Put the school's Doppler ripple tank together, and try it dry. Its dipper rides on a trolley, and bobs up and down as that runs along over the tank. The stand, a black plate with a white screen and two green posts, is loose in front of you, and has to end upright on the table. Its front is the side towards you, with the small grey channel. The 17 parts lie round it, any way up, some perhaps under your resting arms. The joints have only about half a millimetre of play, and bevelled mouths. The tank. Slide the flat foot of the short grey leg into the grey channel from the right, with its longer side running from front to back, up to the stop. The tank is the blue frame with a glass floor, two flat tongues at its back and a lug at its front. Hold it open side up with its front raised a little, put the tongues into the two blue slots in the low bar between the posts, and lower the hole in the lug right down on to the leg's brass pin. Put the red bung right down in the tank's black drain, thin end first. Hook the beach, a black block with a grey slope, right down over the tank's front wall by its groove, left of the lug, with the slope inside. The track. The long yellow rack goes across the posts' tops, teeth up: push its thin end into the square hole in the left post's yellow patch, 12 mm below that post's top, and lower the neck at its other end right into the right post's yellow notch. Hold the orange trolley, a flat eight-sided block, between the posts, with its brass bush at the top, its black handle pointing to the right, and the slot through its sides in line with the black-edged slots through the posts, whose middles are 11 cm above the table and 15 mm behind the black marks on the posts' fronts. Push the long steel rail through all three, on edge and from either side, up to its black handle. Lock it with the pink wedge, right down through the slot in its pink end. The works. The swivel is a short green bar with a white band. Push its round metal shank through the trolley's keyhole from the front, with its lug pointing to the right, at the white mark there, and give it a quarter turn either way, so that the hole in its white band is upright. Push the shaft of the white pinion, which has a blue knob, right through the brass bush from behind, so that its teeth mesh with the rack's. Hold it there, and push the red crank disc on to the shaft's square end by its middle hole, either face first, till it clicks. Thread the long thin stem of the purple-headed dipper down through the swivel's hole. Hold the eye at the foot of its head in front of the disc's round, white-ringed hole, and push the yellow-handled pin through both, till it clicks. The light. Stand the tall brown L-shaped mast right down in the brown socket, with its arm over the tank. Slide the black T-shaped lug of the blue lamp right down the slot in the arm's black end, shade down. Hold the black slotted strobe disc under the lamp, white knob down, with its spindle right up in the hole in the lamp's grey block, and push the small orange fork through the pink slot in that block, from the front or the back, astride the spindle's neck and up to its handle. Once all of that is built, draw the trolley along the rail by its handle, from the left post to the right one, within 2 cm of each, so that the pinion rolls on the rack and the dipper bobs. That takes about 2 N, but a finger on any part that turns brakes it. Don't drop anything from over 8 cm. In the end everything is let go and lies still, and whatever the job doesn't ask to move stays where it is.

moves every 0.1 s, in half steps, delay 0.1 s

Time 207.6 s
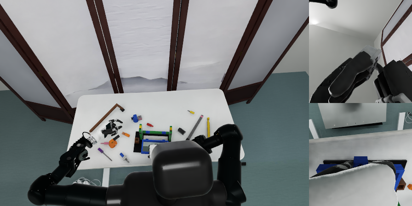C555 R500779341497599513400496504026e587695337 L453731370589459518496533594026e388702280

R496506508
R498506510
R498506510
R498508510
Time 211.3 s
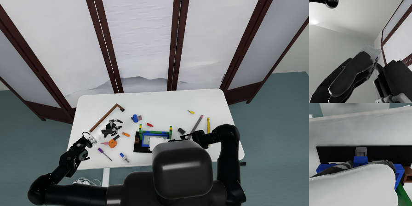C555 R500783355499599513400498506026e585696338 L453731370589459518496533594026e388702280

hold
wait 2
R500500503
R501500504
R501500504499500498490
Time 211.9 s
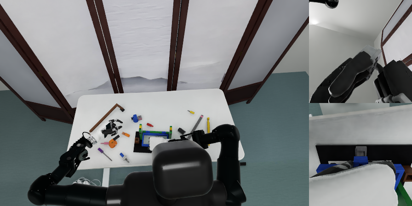C555 R500783355499599513400498506026e584696338 L453731370589459518496533594026e388702280

R501500507
R501504504504500499490
R500508500507500499490
R500510497507500499490
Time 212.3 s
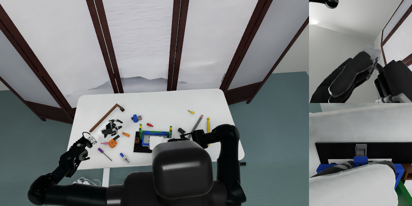C555 R500784357499599515400498506026e584696338 L453731370589459518496533594026e388702280

R500512497509500498490
R500512497509500498490
R499512496507500499490
R500510497507500499490
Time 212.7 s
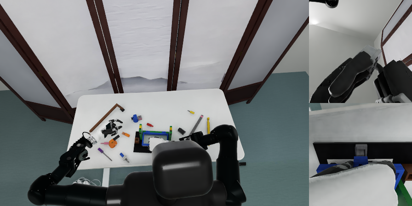C555 R500785357500598521400499506026e583698338 L453731370589459518496533594026e388702280

R502510496507500499490
R502508496
R500506497
R500504497
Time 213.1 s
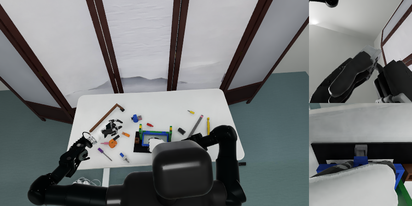C555 R500786357500597525400498506026e582699338 L453731370589459518496533594026e388702280

R502504496
R502502496
R500502497
R502502499
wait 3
R502502499500500500528
R502502499500500500528
R502502499500500500518
R500500500500500500505
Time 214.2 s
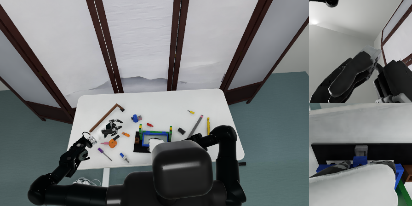C555 R500787356500597525400499506042e582699338 L453731370589459518496533594026e388702280

hold
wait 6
R501476494 L523514502504506512511
R501454489 L545526505510512525511
R510442497503504497500 L567534515515516534507
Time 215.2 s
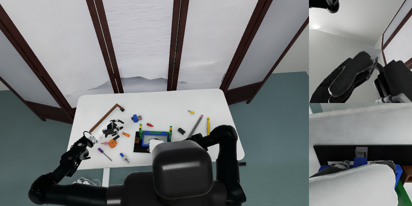C555 R500784355500597524400499506044e583697338 L455734370592465515497531595031e388703281

R523444502505506496500 L577538522517520540500
R548450515509510495500 L569538544519520542500
R574456525509514492500 L555536564520520540500
R593464532511518491500 L544536585521524545500
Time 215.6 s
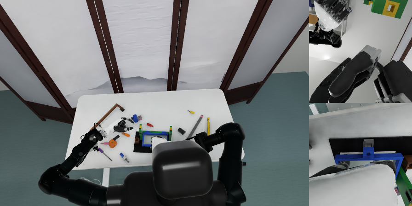C555 R507774355505596527401502511044e589689336 L468744376600495499502519598033e392709293

R601466539512518490500 L540540596523526551500
R603470537512518490500 L539536605525524552500
R603468537512520490500e571480455 L542536602523526551500
R603468537512520490500e569484449 L543534597522526546500
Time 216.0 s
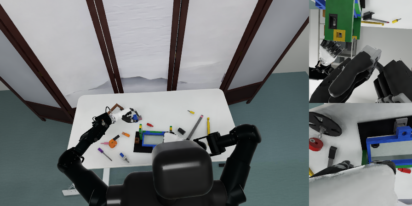C555 R527768361515593533403508523044e601682329 L473755395592535484514507599033e405712313

R606472535512522490500 L545536590521524545500
R606470535512520490500 L541542560516520539500
R604468536512520490500 L538546531512516531500
R591470532511518491500 L530566499515518537500
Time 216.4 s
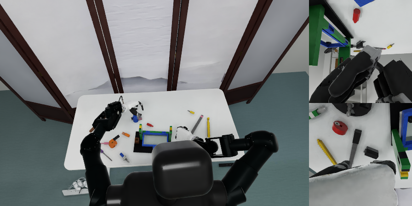C555 R548763367527589537408513536044e612678319 L479765411573564478528501596033e424710328

R576474526509514492500 L527582476518520544500
R555482520506510495500 L526578469515520537500
R538486515505508496500 L523570471511516530500
R520492509 L519548482507508515500
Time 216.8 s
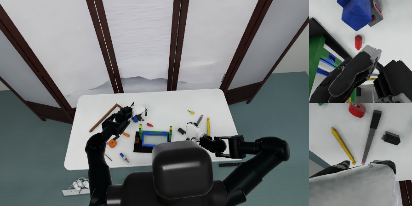C555 R561759371535585539412515545044e618676312 L483781407549585479540500592033e429712329

R509496505 L517530486
R504498502 L506520495
R503498503 L505514496
R503498503 L503506497
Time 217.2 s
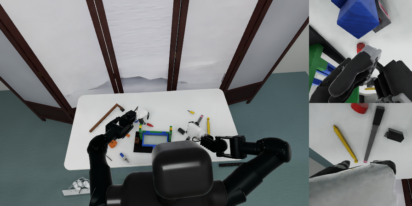C555 R562759372536585539413516546044e619675311 L485786405545587479542500591033e431715329

R503498503 L502504499
Re496492501
Re494492502
R495494504
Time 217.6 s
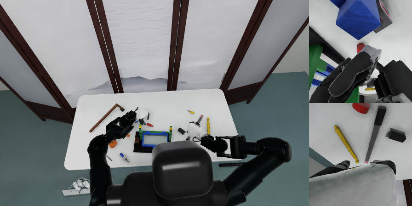C555 R563759372536585539413516546044e618675311 L485787405545587479542500591033e431715329

hold
hold
hold
hold
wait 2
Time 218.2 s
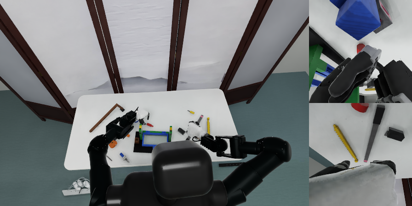C555 R563759372536584540413516546044e618674311 L485787405545587479542500591033e431715329

L504514499
L509526498
L511528494
L506514495
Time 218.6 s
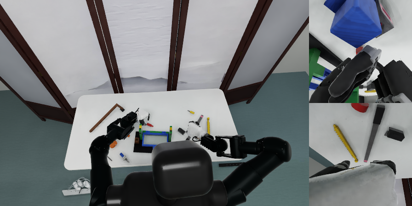C555 R563759372536585539413516546044e618674311 L486790405545587480542499591033e432717329

L505512496
L506514498
L507516496
L506514498
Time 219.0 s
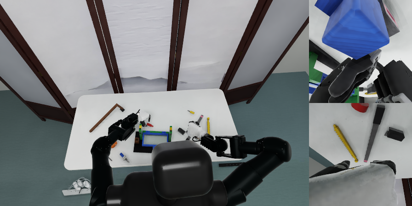C555 R563759372536585539413516546044e618674311 L487793404545587479542500591033e434719329

L503510497
L503510497
L503510497
L503508497
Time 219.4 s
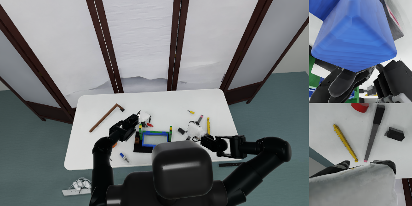C555 R563759372536585539413516546044e618674311 L488795404545587479542500591033e435720329

hold
hold
hold
L500500500500500500464
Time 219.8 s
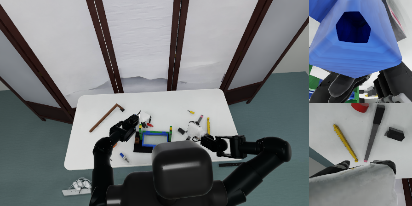C555 R563759372536585539413516546044e618674311 L488796404545587479542500591033e436720329

L500500500500500500464
L500500500500500500490
L500500500500500500490
L500500500500500500490
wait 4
L497474503
L493450504
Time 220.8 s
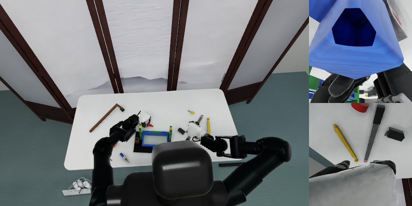C555 R563759372536585539413516546044e618674311 L488795403545587479542500591015e435720329

L498416510497496487490
L507396512495490475490
L520386512492486462490
L530386509491484454490
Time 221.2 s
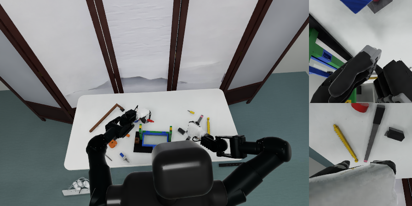C555 R563759372536585539413516546044e618674311 L490779404557579478538498592015e429714329

L533390502488484450490
L535396495485486450490
L532404489482488450490
L531408485481490451490
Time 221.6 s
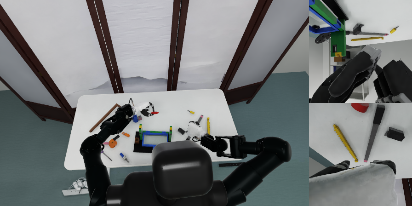C555 R563759372536585539413516546044e618674311 L499755405584550480526495596015e423712327

L526414484478490451490
L525418483476490452490
L519430482475490453490
L516434482472490453490
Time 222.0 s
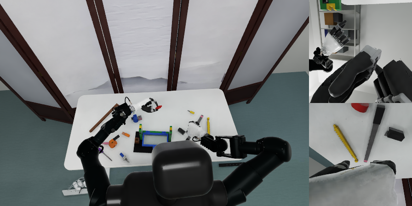C555 R563759372536585539413516546044e618674311 L505737401598512482518504598015e420715324

L512446483469490456490
L510452484469490456490
L506462488467490457490
L503470487464492459490
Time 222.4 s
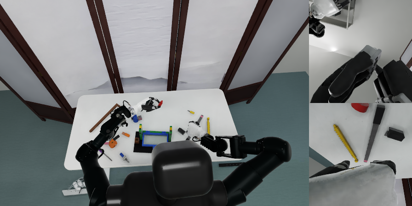C555 R563759372536585539413516546044e618674311 L508725398597475491514521597015e418720321

L501480489463492461490
L501486492461492462490
L501498492458492464490
L501504492458492464490
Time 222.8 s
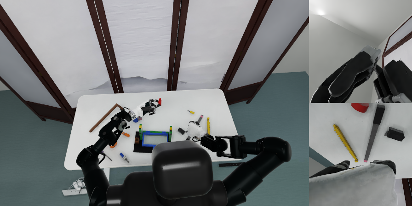C555 R563759372536585539413516546044e618674311 L507721397585449509517543589015e418727318

L498512491457492466490
L498520491456492469490
L498526491456492469490
L498532488453494468490
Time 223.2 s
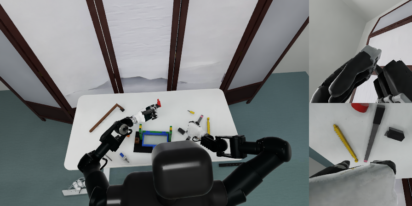C555 R563759372536585539413516546044e618674311 L507723396569436533525564572015e419734314

L500538487452494470490
L500542487453494471490
L503546482452496472490e504524476
L504548479452496472490e504522476
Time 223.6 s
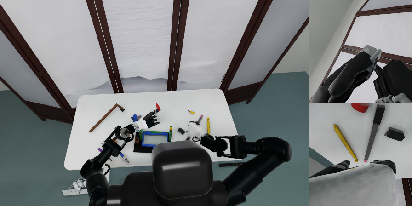C555 R563759372536585539413516546044e618674311 L506732394553439559538579548015e421741308

L502548477453494474490
L504550476453494474490
L508550472452496472490
L509550470452496472490
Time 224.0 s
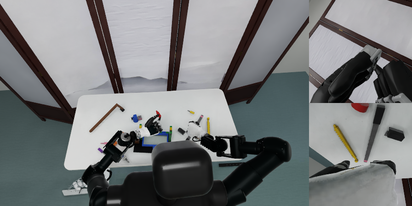C555 R563759372536585539413516546044e618674311 L507742390540456580552583520015e422746303

L512550467452496472490e507518474
L511550466452496472490e501514476
L509546464451498475490
L509544464452496472490
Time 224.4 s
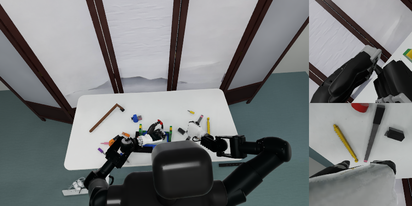C555 R563759372536585539413516546044e618674311 L509753383531481593568573492015e425751297

L515540462453496471490
L516540459452496472490e504512473
L514534460453494471490e498506478
L508534465454494473490
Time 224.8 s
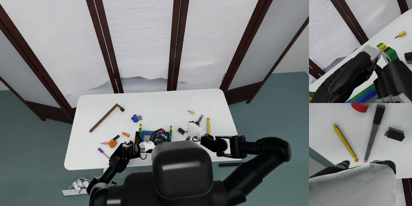C555 R563759372536585539413516546044e618674311 L512762375527510596582550472015e428755290

L511532466455492470490
L513528466455492470490
L512528467455492470490e499504477
L509530470456492471490e493502482
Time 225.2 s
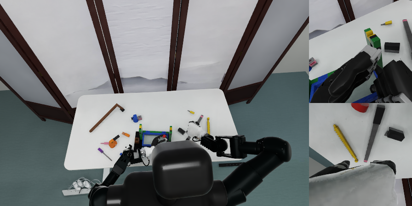C555 R563759372536585539413516546044e618674311 L515768367528536589591519464015e431757284

L500534482470494483490
L498532491485496491490
L500520497493498495490e480492511
L502512499e472486520
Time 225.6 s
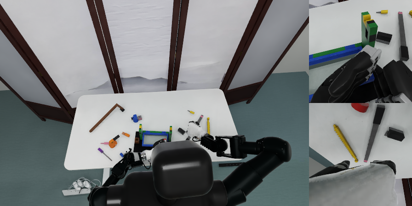C555 R563759372536585539413516546044e618674311 L516774363530548582594501465015e430758282

L492506506
L494502505
L495500504
L497498503
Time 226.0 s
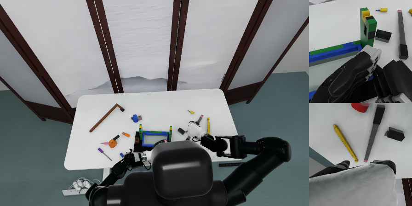C555 R563759372536585539413516546044e618674311 L516775363530549582594501465015e427756284

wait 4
L500502500
L502506499498500501490
L502510499
L502510499497500503490e477484526
L504508499e473480533
L495504507502500506490
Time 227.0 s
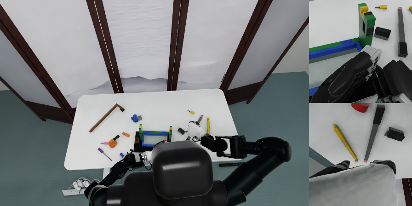C555 R563759372536585539413516546044e618674311 L517777363530551581594500465015e425755286

L497506503
L500510500
L500512500e488488517
L502510499e487486519
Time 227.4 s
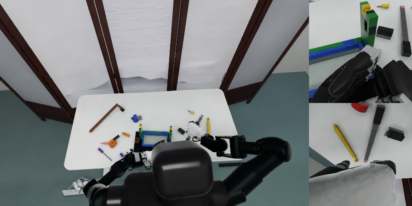C555 R563759372536585539413516546044e618674311 L516778363529551581594502465015e423753289

L495508504
L498510501
L500508500
hold
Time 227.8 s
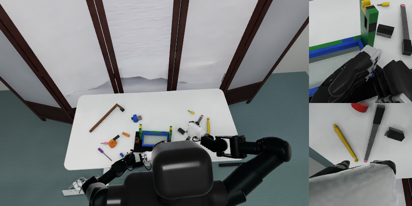C555 R563759372536585539413516546044e618674311 L516780364528551581594503466015e422752291

hold
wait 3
L500504500
L500508500
L500510500498500501490
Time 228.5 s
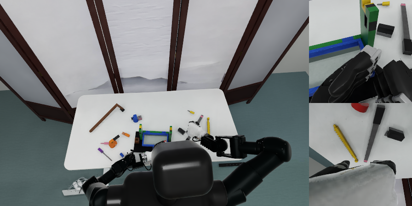C555 R563759372536585539413516546045e618674311 L516780364528551581594503466015e422752291

L500510500
L502510499e493492513
L502510499e493490516
L500504500
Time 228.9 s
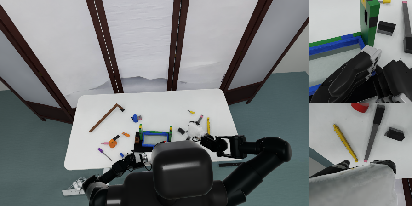C555 R563759372536585539413516546045e618674311 L516782364528551581594503466015e422752292

hold
L499504498
L499504498
L499504498
L499502498
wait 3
L499502498498500501531
L499502498498500501531
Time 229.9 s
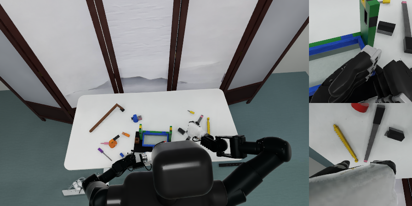C555 R563759372536585539413516546045e618674311 L516783364528551581594503466017e422751293

L500500500500500500519
L501496502500500500505
hold
L501496502
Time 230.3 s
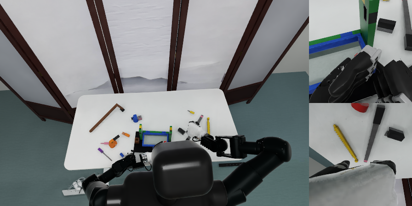C555 R563759372536585539413516546045e618674311 L516783363528552581594504465035e422751293

L500496503
L500496503
hold
hold
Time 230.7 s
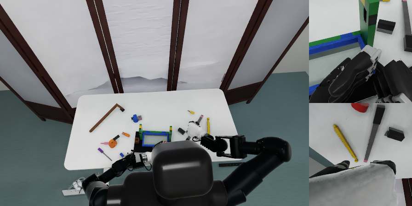C555 R563759372536585539413516546045e618674311 L516783363528552581594503465035e421751293

hold
R490512510492504512521 L493488482
R482522522483508524521 L488476463
R480528526480510526511 L477466462500496500500
R480530526480510526500 L469458468501494502500
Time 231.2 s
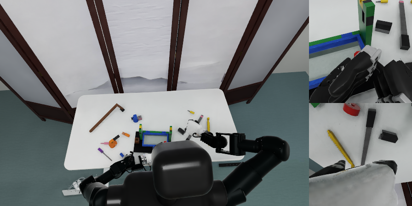C555 R560761376527591531413509549062e617676313 L515779359528552581594503465035e418750290

R484528521482508522500 L463450486504492505500
R487524519484506518500 L458448506505490506500
R487520516485506517500 L462448513505490506500
R487520516487506519500 L460452517505490506500
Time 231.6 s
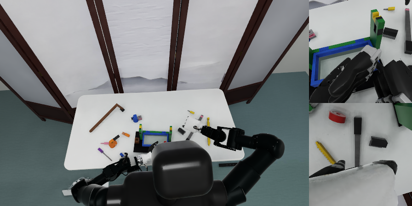C555 R556765380513597519415501553063e616679316 L508768358522550584595507471035e411746286

R486522514487506519500 L458450521505490506500
R487524516487506516500 L456448525505490506500
R492516509492502509500 L474468516505494503500
R491516508490504510500 L468478518505494503500
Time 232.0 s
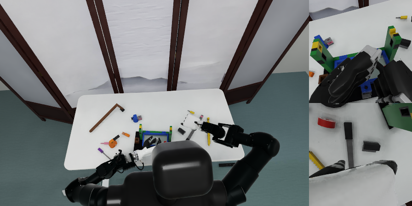C555 R554769384501600510418495557063e614683319 L500758362514548587597511478035e407742286

R487518513488506517500 L452474526504492505500
R487522516488506517500 L443470534505490506500
R494516505492504509500 L465482521504494505500
R491516505490502510500 L462490520504494505500
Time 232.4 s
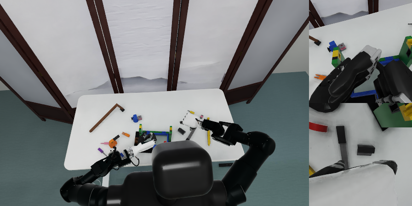C555 R551771386491600503421491560063e613687322 L491753367508546589598515484035e403738286

R488520510488504517500 L449488529504492505500
R489526514487506519500 L437488536505488506500
R494520505490504510500 L459494523504492505500e495496491
R494526502495502504500 L459496523504494505500e495498491
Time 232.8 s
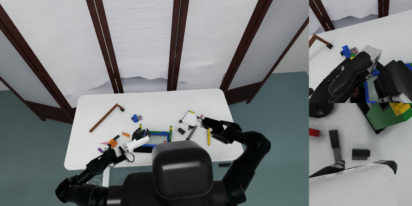C555 R549775389480598496424487564063e611691324 L482750373501543590598518490035e400734285

R490534500495502507500 L450494530504492505500
R487542500494502508500 L437490536505488506500
R493530498495500504500 L461494522503492503500
R495512497 L461496522501494504500
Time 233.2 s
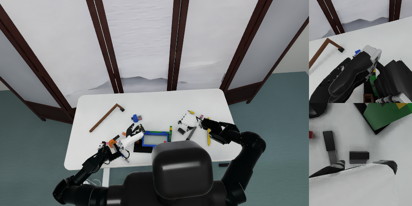C555 R548780390476597493426486565063e609696326 L472748378495540592598521496035e398732284

L448490532504492505500
L435486540505488506500e496494495
L459494523504492505500e501504494
L461506522503494503500
